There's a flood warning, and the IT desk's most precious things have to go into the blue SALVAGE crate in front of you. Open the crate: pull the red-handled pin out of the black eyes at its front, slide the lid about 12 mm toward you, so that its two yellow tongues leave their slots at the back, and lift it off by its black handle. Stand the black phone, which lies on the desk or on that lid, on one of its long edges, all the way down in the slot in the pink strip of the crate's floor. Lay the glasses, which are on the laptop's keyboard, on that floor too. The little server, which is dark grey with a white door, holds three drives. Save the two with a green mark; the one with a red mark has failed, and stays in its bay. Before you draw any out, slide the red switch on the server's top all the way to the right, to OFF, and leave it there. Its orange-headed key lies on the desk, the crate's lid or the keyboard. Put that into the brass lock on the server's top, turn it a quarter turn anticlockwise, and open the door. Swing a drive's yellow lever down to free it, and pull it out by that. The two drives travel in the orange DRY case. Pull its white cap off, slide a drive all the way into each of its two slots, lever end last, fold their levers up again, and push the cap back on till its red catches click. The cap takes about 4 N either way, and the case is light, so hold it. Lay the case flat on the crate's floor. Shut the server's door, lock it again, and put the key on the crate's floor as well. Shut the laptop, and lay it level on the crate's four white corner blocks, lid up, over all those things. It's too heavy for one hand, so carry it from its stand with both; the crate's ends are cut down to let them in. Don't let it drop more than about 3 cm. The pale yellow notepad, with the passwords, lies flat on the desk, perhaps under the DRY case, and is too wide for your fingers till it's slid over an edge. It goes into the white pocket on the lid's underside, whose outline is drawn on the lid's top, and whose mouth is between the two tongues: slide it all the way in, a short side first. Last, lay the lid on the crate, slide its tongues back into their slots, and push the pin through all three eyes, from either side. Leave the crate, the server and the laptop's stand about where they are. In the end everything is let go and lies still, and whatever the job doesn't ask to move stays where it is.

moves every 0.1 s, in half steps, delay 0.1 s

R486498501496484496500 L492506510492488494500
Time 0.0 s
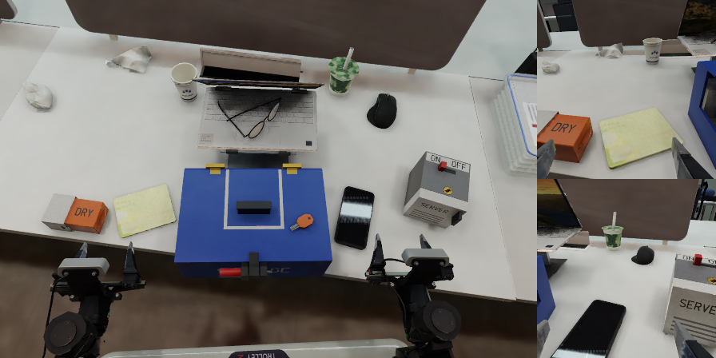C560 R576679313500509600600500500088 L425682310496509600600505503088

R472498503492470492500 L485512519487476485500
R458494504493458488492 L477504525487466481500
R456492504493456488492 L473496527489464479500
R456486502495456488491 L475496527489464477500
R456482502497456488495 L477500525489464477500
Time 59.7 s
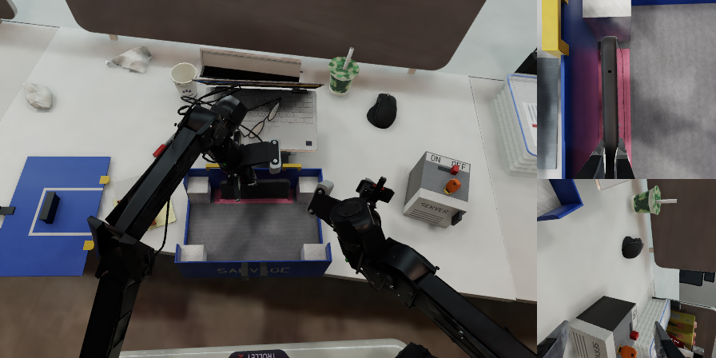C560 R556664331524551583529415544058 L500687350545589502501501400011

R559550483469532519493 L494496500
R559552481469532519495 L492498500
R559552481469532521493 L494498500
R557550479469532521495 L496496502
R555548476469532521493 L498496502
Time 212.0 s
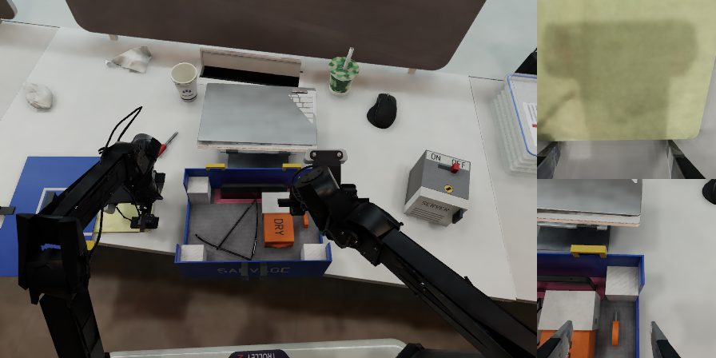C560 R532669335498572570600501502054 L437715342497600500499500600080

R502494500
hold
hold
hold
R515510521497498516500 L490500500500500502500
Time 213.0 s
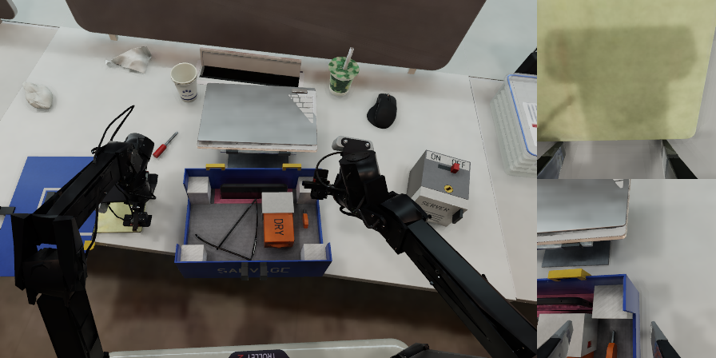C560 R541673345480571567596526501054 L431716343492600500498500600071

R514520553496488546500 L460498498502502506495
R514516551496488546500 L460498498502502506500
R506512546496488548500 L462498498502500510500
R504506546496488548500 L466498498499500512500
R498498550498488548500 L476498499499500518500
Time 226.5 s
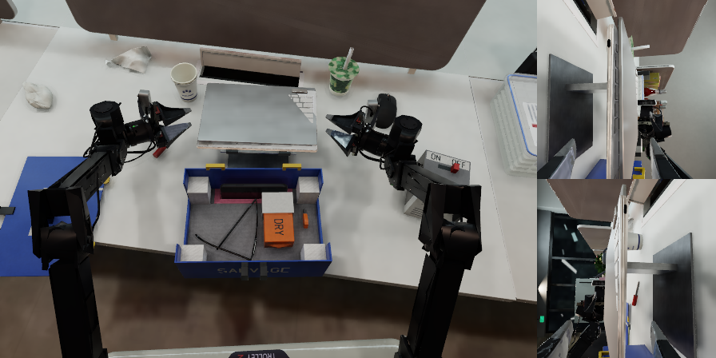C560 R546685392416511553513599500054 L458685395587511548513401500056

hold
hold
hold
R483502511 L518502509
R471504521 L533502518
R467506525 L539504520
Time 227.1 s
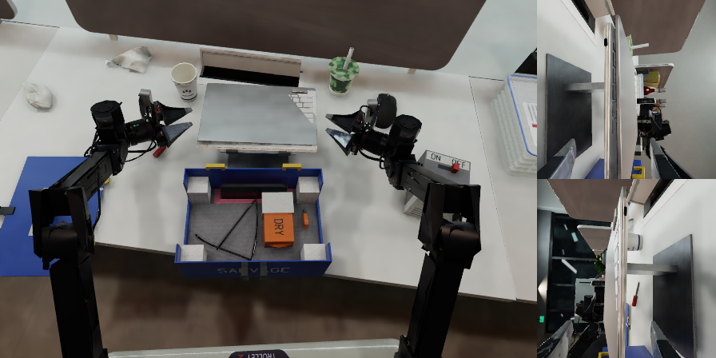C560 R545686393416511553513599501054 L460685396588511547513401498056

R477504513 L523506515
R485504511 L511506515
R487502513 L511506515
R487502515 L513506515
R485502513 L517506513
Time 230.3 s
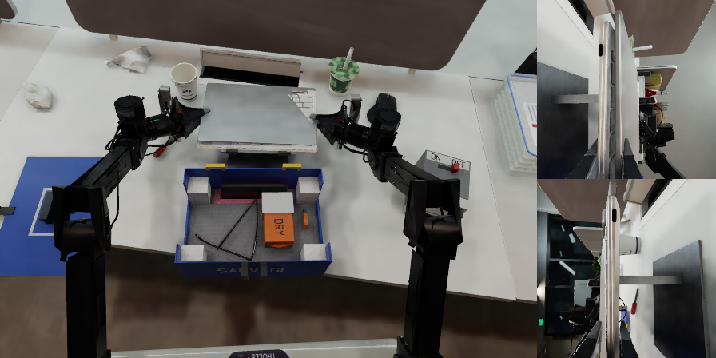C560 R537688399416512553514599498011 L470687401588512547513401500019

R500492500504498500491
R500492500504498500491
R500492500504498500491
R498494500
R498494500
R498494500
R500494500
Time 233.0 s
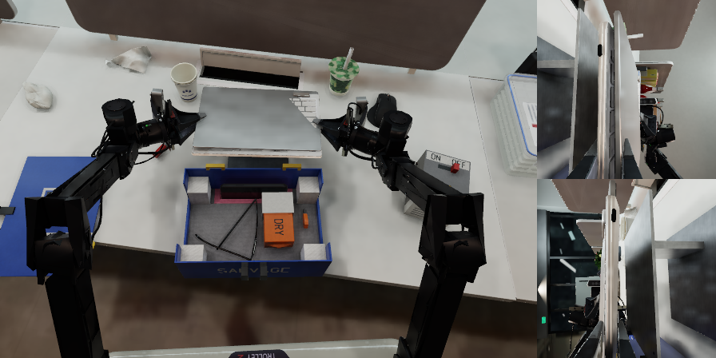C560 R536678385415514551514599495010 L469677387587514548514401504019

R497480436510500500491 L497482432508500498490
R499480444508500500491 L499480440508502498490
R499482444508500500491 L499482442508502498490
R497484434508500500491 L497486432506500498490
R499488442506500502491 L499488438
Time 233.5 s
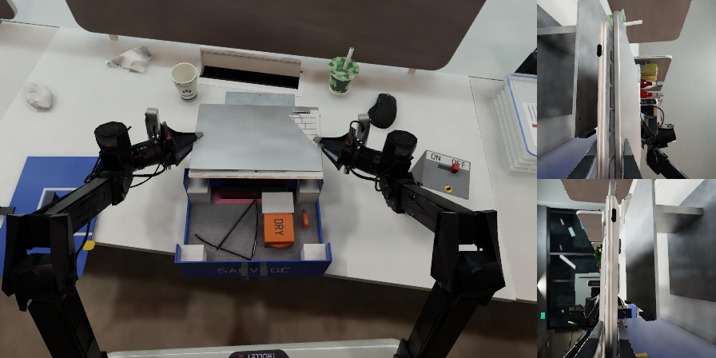C560 R536677371415514551514599496010 L468676372586513549514401502019

R499486444506500502491 L499488440
R499488436506500502491 L497490434
R499488442 L499490440
R499490442 L497490440
R497490436 L497492432
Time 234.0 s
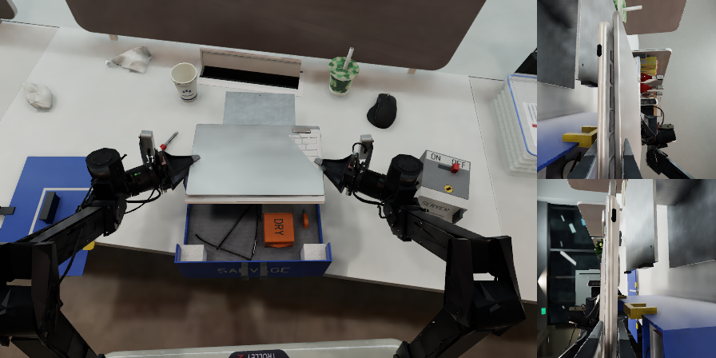C560 R535677356414513550514599497010 L468676357586513550514401502019

R499492444 L499494440
R499492444504500500491 L499494438504500498490
R499494442 L497494438
R499494444 L499494442
R501496468 L500496466
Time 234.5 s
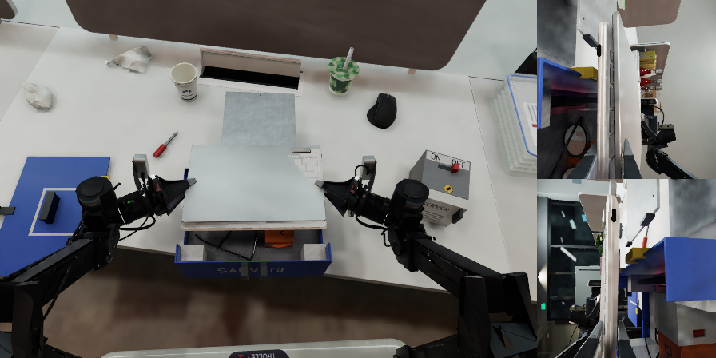C560 R534677341414513549514599498010 L467676341585512551514401501019

R501496476 L499496472
R499498474502500502491 L499496472
R501498474 L499496470
R501496478 L499496476
R499496482 L501496480
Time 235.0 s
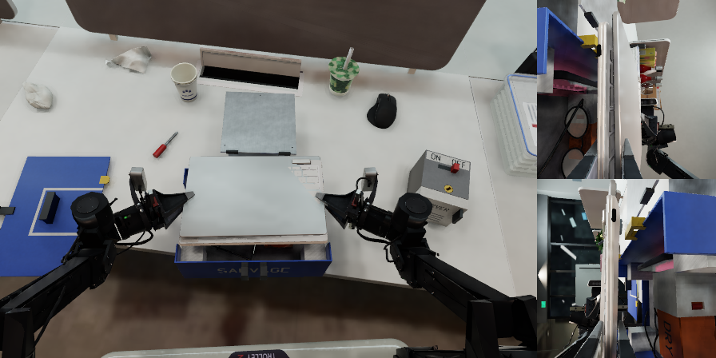C560 R534677334414513549514599498010 L467677334585512551514401501019

R499496484 L501496482
R501498486 L501496482
R501498484 L501496482
R501498484 L501498482
R500498490 L503498488
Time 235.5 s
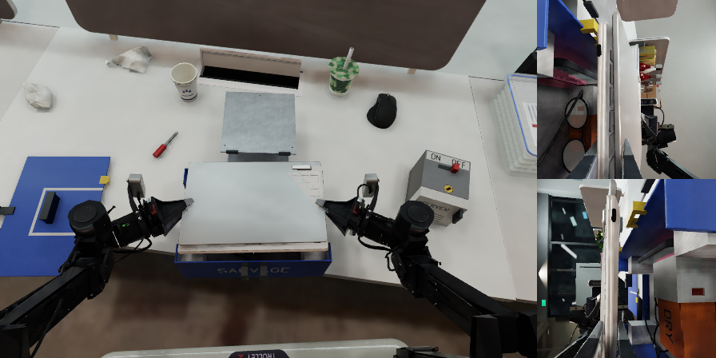C560 R534677331414513549514599499010 L467676330585512551514401500019

L502496494
L502496496
L500498496
hold
hold
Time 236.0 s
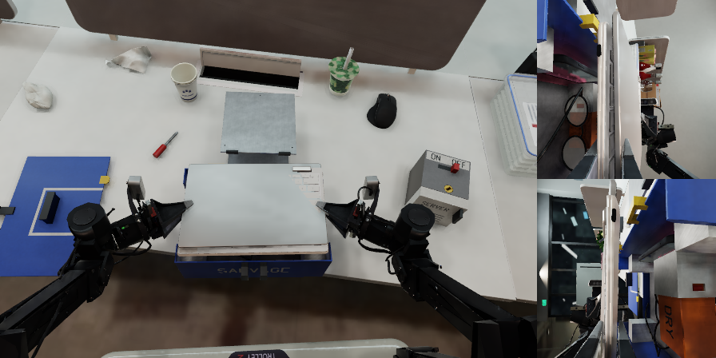C560 R534677330414512549513599499010 L467676329585512551514401500019

L502496498
L502498498
hold
hold
hold
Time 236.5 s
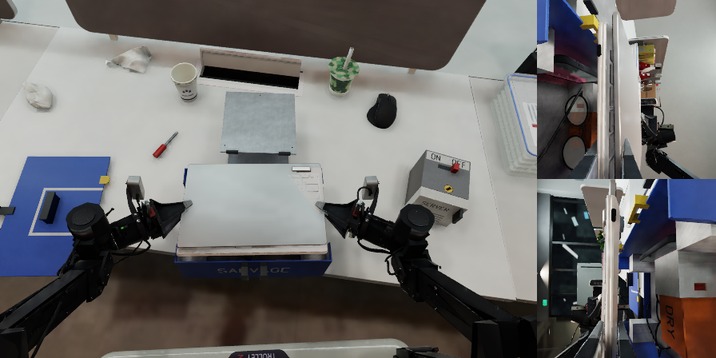C560 R534677329414512549513599499010 L466676329585511551513401500019

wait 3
R502506502 L504504498
R504512502 L506510498
R504518500 L506516498
R504520500 L506518496
R504514500 L504512496
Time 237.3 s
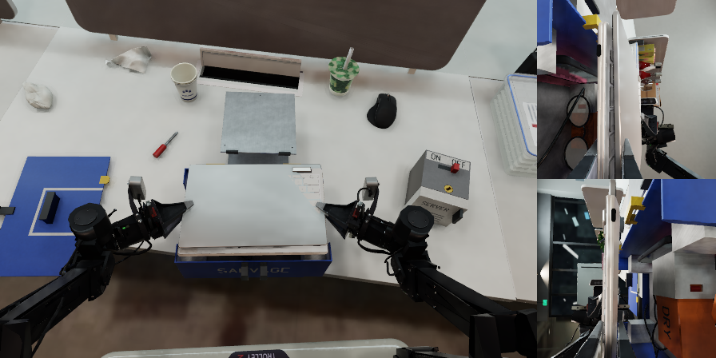C560 R534678330414511549513599500010 L467678330586511551513401499019

R502508500 L504506496
R502514500 L504512498
R502524500 L502522498
R500530500 L502528498
R500530500 L502526498
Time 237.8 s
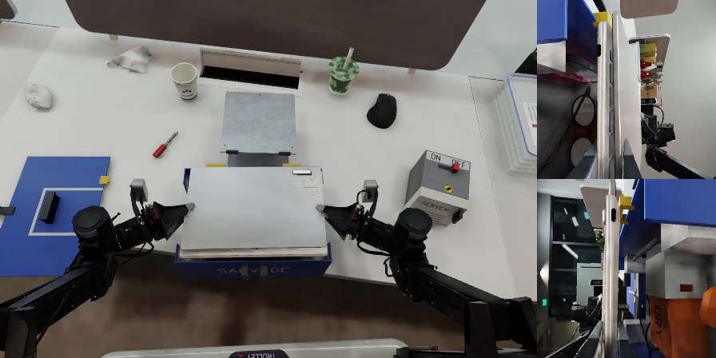C560 R534681330414511549513599500010 L467681330586511550513401499019

R500528500 L502526498
R500528500 L502526496
R500528500 L502526496
R500526500 L502522496
R500522498 L502520498
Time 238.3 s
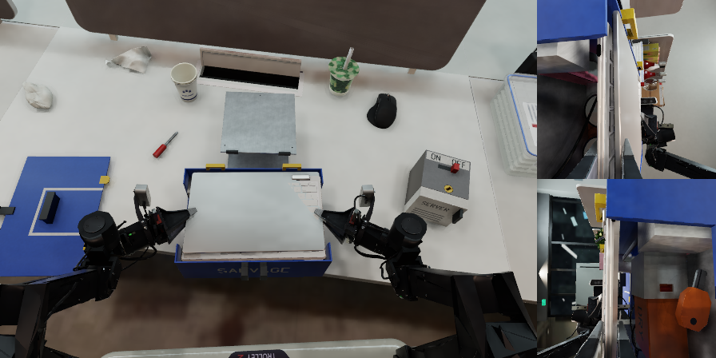C560 R534687330414511549513599499010 L467687330586511551513401500019

R500514498 L502512496
R500514498 L500512496
R500520498 L500516496
R500524498 L502520496
R500520498 L500518496
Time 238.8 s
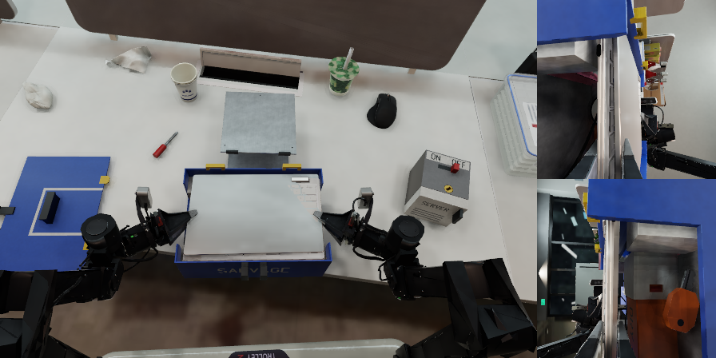C560 R534690330414511549513599500010 L467690330586511550513401499019

R500514498 L500512496
R500514498 L500512496
R500514498 L502512496494498502490
R500514498 L502512496494498502490
R500512498 L502514496494498502490
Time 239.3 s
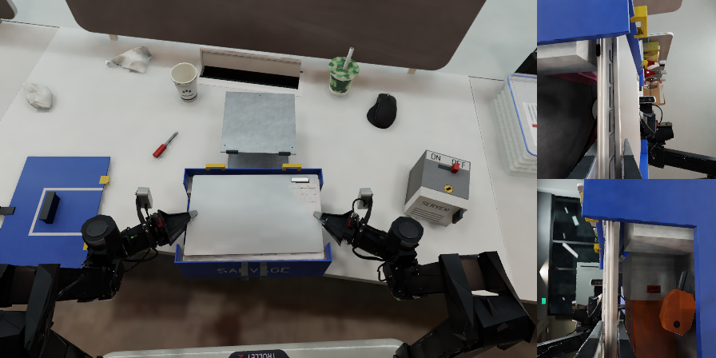C560 R534690330413510549512599501010 L467690330586510550513401497019

R500512498 L502512496494498502490
R500512498 L500512498494498502490
R502510498 L500510498
R502508498 L500510498
R500506498 L500510498
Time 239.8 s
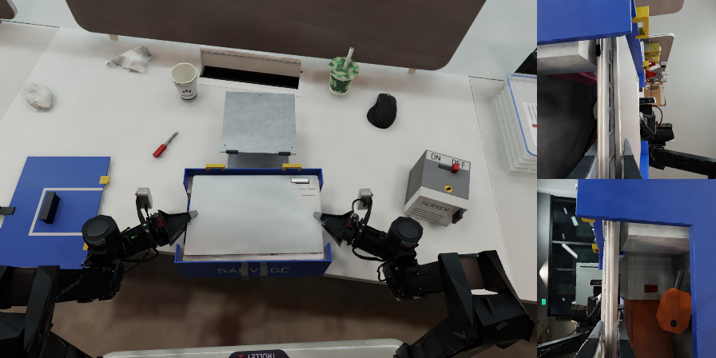C560 R534691330413511549512599500010 L467690330586510551513401498019

R500506498 L500510498
R500506500 L500508498
R500506500 L500508498
R502506500 L500508498
R502504500 L500508498
R500504500 L500508498
R500504498 L500508498
R500504498 L500508498
R500504500 L500508498
L500508498
L500508498
R502504500498500500514 L500508498496500500514
R500504500498500500506 L500508498496498500506
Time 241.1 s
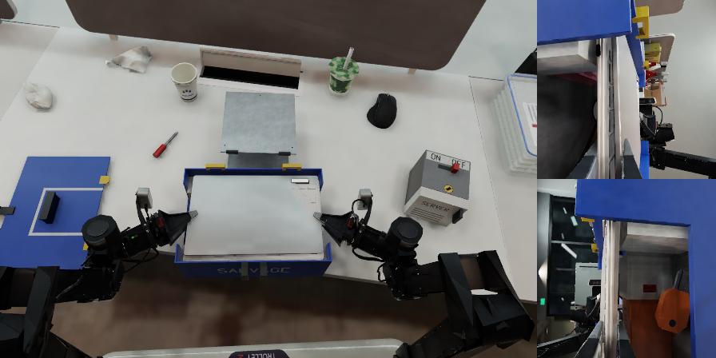C560 R534691330414511549513599501010 L467690330586510551513401498019

R500504498496500502512 L500508498496500500513
R500502498494500502506 L500500502498500498505
R500502498494500502505 L500498502
L498494502
L498494502
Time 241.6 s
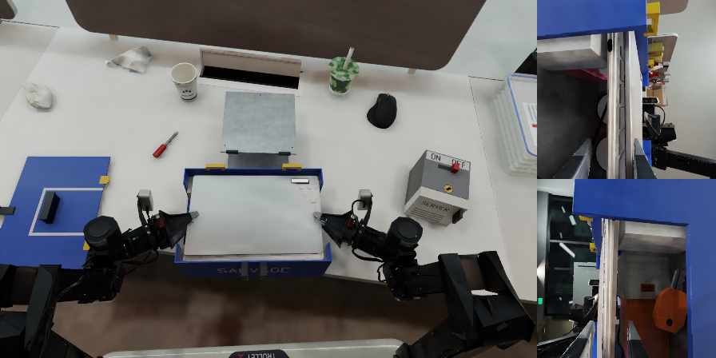C560 R534692330414512549514599501023 L467692329586512550514401500033

L498494502
L498496502
L498496502
L498496502
L498496504
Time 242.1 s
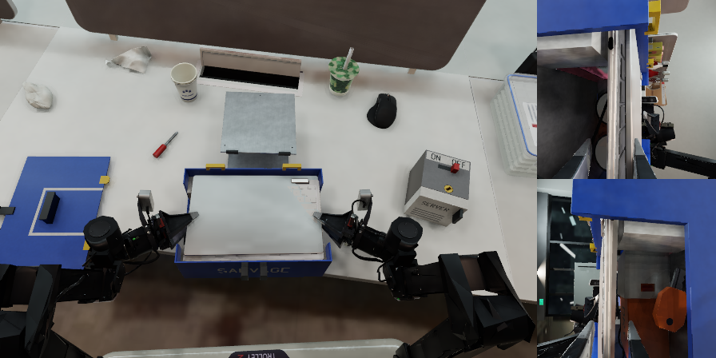C560 R535692330414512549514599500023 L468692329586512550513401501033

R521496489 L476492493
R541492478 L457490480
R551488468 L445482471
R552484462 L445478469
R550470462498496500517 L459480480500502510500
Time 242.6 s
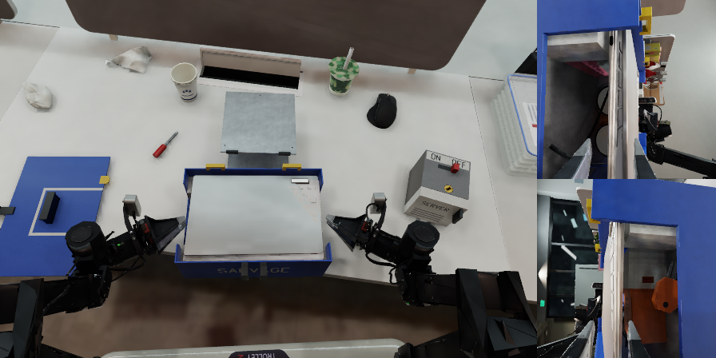C560 R543689326414511550513599501023 L460689325586511551512401501033

R548460464498496500517 L474484489497502518500
R546456464498496500510 L482488495495502522500
R531472473 L488498495495502516500
R511492484496496502500 L486510503493500526500
R500502492 L483516511492500538500
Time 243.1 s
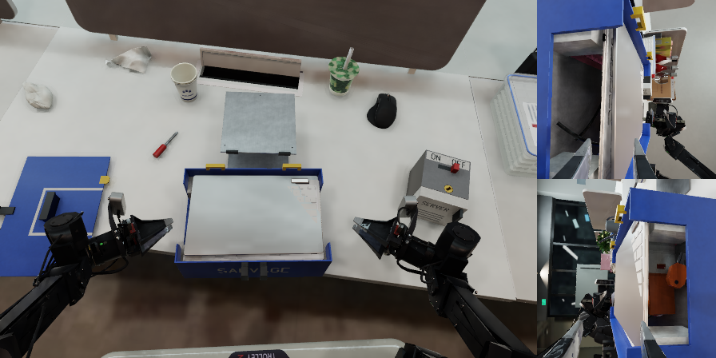C560 R553680320414511550514599501040 L455686322585522547523403503033

L471518513492500546500
L466524508492502548500
L454522510490504548505
L441518511490504550505
L428512509488506545505
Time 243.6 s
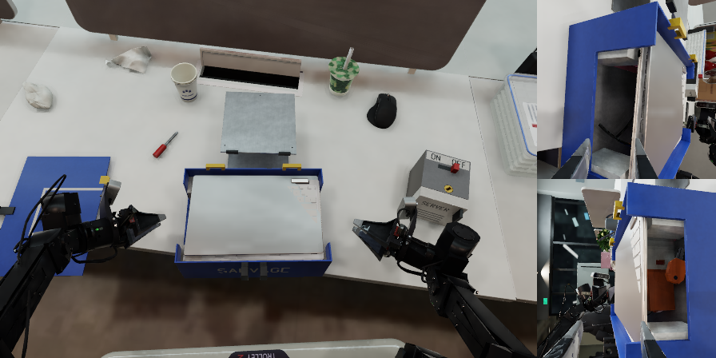C560 R553680319414511549513599500040 L447688326574551544553415509036

L422508506488506544500
L440508499491506532500
L440504499489508528500
L432502503487508527500
L422500504487508529500
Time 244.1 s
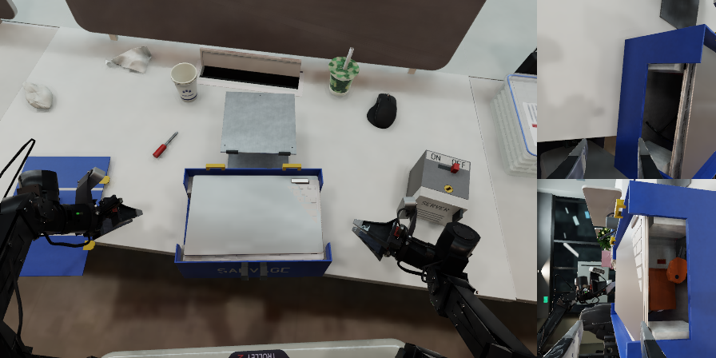C560 R553680319414511549513599500040 L432689329560571536573432512039

L422502500485510529500
L420502500485510527500
L418502500485510527500
L444500497487508519500
L446502498487510519505
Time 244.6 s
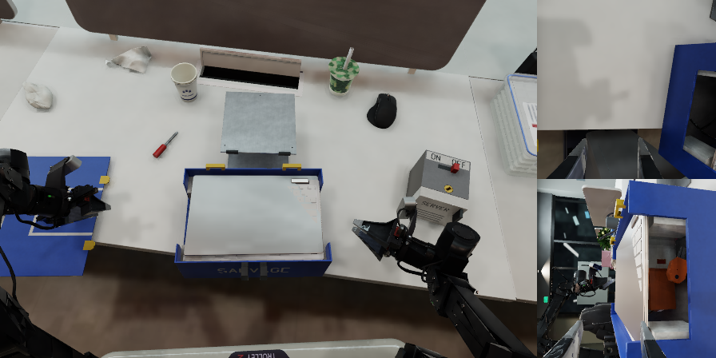C560 R553680319414511549513599500040 L414689331547585525585449513039

L436504501485512523505
L422506502485512527500
L420510502483512529500
L420514502483514529500
L430514501483512527500
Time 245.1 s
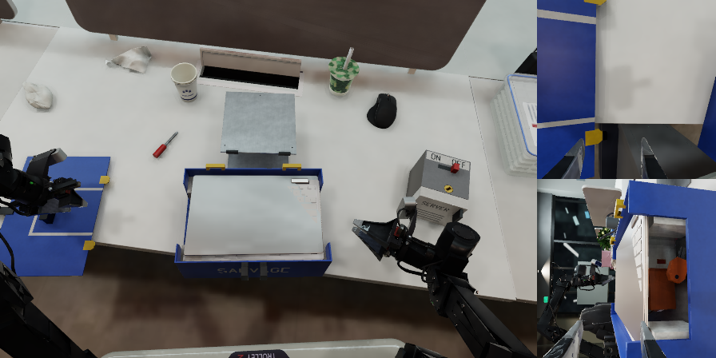C560 R553680319413511549513599500040 L399690334533593513593465510043

L432518501483512527500
L432520505483512529500
L440520503485512527500
L448516500487508523500
L456514500489506520500
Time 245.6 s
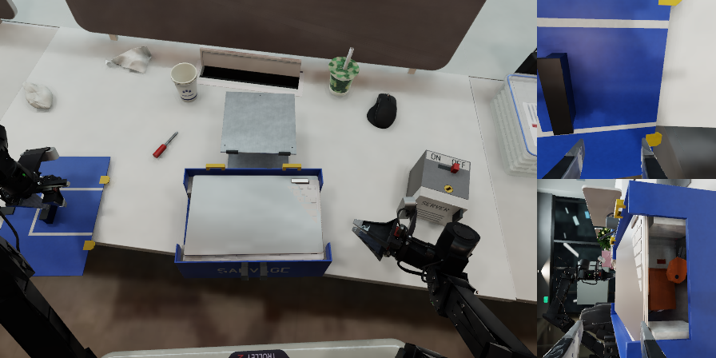C560 R553680319414511549513599500040 L384696337515599501599485504043

L462512500489504516500
L468510499491502514500
L474506497491502512500
L476504497494502510500
L478502497494502510500
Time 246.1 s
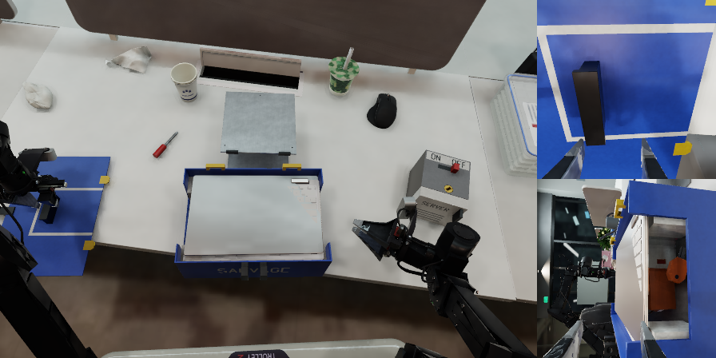C560 R553680319414511549513599500040 L378699339507600496600493502043

L480502495494502510500
L480502495494502510500
L480502495496502508500
L486500495496502506500
L490496496498500506500
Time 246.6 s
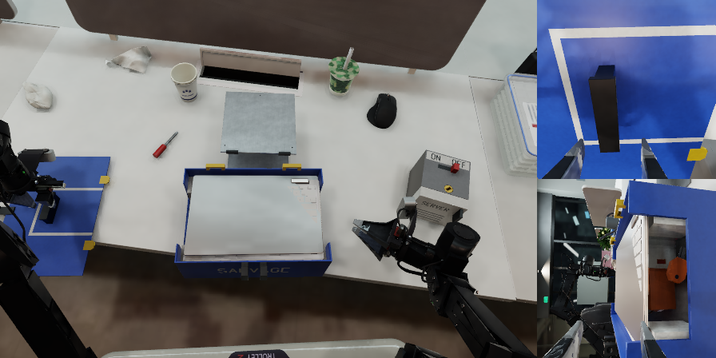C560 R553680319414511549513599500040 L375701340503600493600497501043

L492494494
L492494494
L492492494
L492492494
L496494496
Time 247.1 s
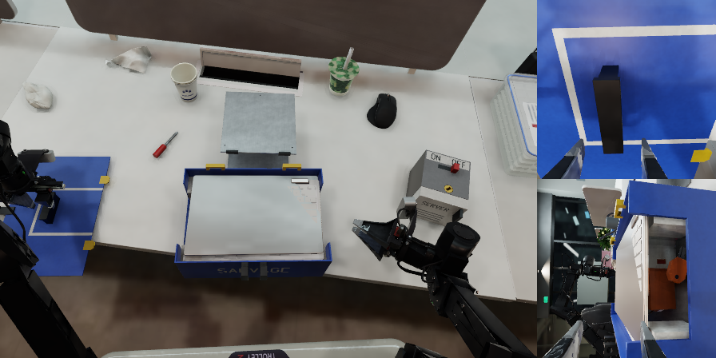C560 R553680319414511549513599500040 L374701339502600493600498501043

L498494498
L498496498
hold
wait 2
L500514506492500500500
L500526508488500499500
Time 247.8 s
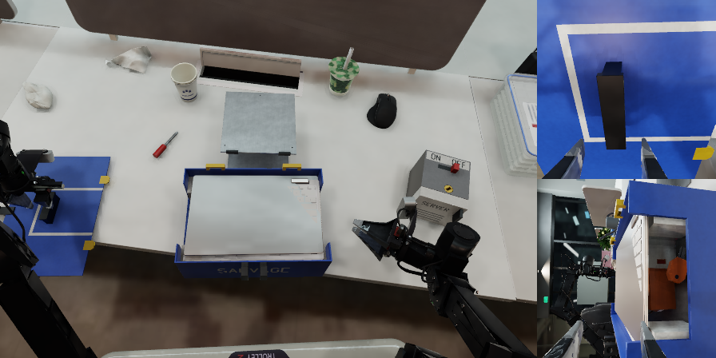C560 R553680319414511549513599500040 L374700339500600492600500501043

L502532504486500499500
L506532502486500497500
L504526506488500499500
L502528502488500499500
L504526500490500500500
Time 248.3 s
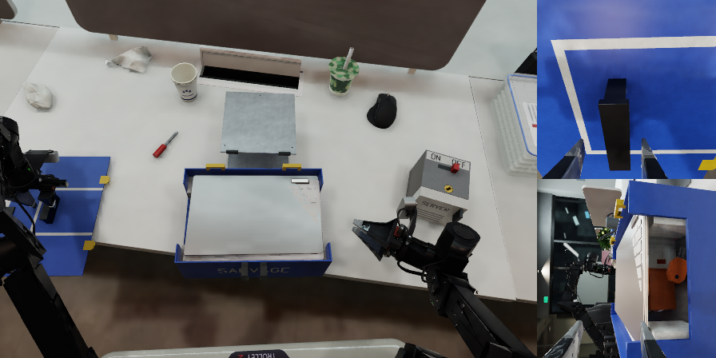C560 R553680319414511549513599500040 L373705341500599485600500500043

L502518500494500498500
L502518500
L502520500496500498500
L502524500
L502524500
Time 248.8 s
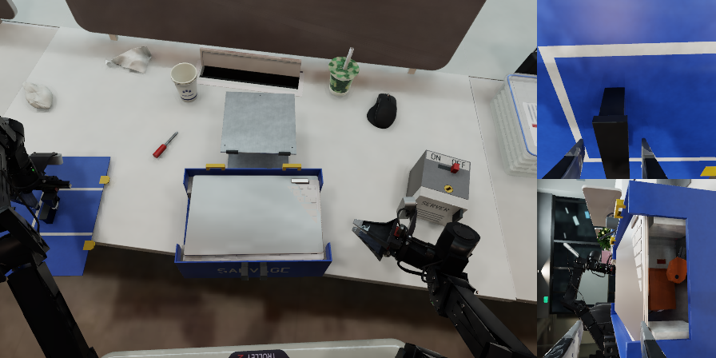C560 R553680319414511549513599500040 L373708341500598481600500500043

L502518502
L502512502
L502510500496500500460
L502510500498500500460
L504510498496500500470
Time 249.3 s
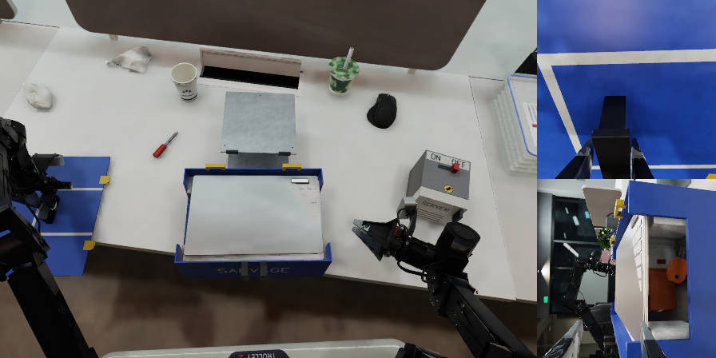C560 R553680319414511549513599500040 L373710342500598481600500500024

L500508498498498500483
L500508498498498500483
L500506498498498500483
L500506498
L500506498
L500506498
L500506498
L500506500
L500506500
L500506498
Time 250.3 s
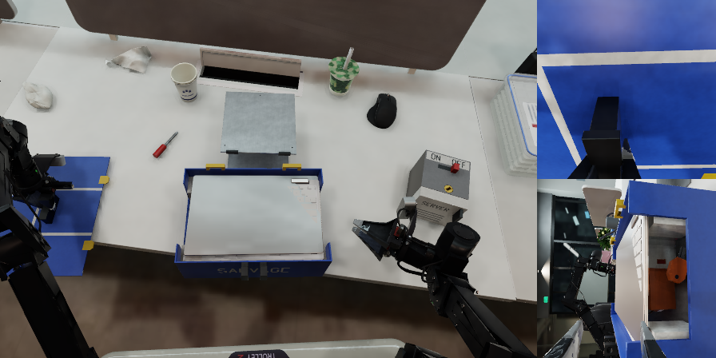C560 R553680319414511549513599500040 L374710342501598481600499500017

L500506498
L500506500
L500506500
L500506500
L500506500
L500506500
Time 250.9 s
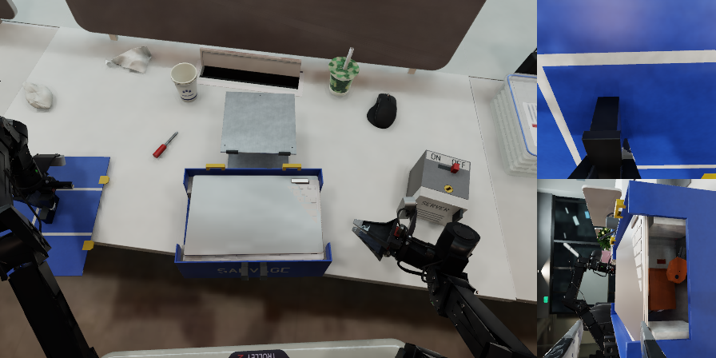C560 R553680319414511549513599500040 L374710342500598481600500500017

L500506500500500500514
L500506500500500498510
L500506500500500498508
L500492502
L502492504
L502492502
L502492502
L500492502
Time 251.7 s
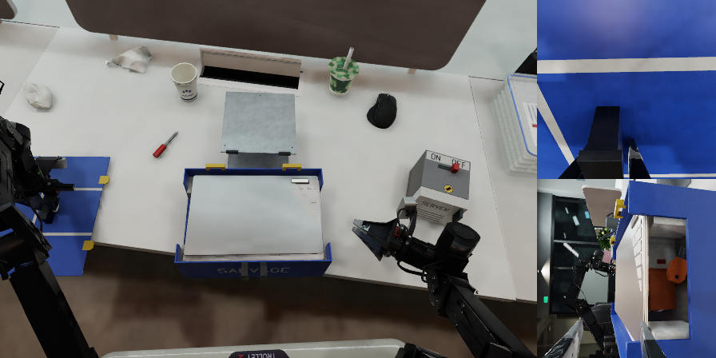C560 R553680319414511549513599500040 L374712341500598479600500501027

L500494502502502500473
L500494502502502500473
L500494502502500500486
L500494502500500500486
L500496502500500500486
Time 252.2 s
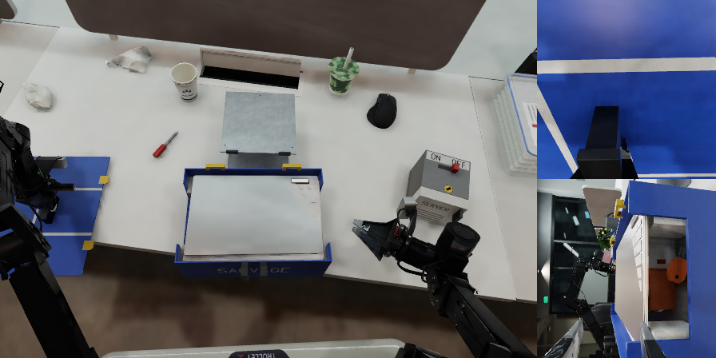C560 R553680319414511549513599500040 L374712342501598480600499501015

hold
L500502494
L500502494
L500502496
hold
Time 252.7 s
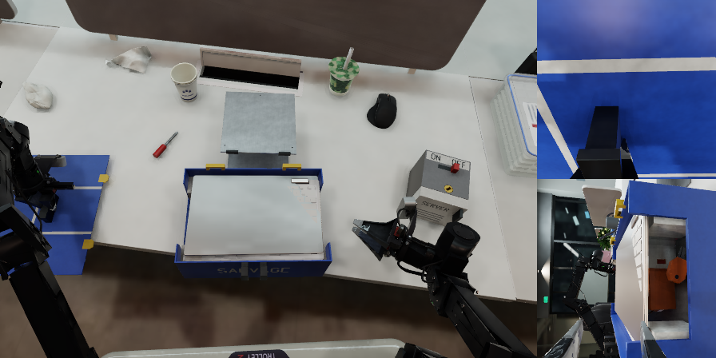C560 R553680319414511549513599500040 L374711342501598480600499501015

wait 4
L500476492504500500490
L501452484508500500490
L503432472510492500490
L504428466512484503490
L508456464506472500490
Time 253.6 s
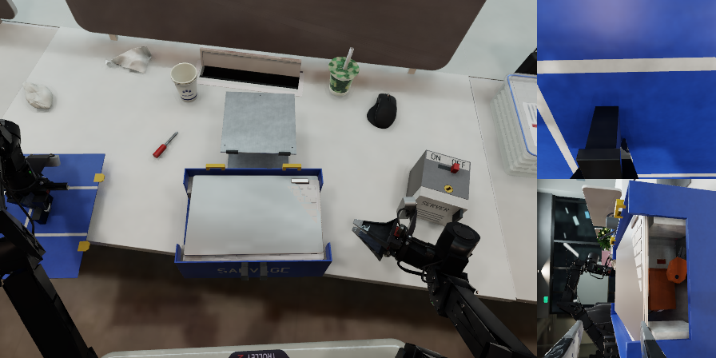C560 R553680319414511549513599500040 L374704337501598482600499503015

L507480470504462498490
L513492475502456498490
L517488477502454498490
L523482477504452498490
L531484479504452498490
